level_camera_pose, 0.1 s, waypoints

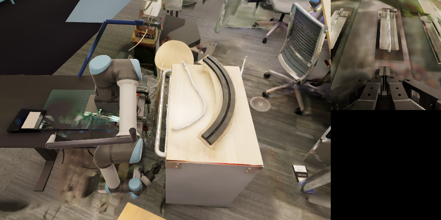R -26 1400 639, 65 -6 76, -9 -100 0, 1. Camera 1631, 0 78 63, 100 0 0
R494850410565494576491400500001

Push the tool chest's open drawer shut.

R495849409565495576491400501000
